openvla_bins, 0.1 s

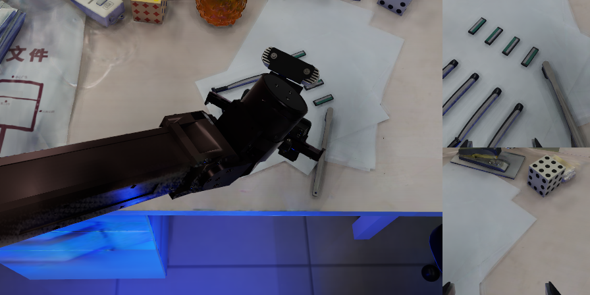R 359 -134 643, -22 -46 86, 97 -19 14, 54. L 84 -50 672, 38 -31 87, 85 49 -19, 34. Camera 697, 5 -44 -89

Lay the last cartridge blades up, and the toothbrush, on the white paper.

done
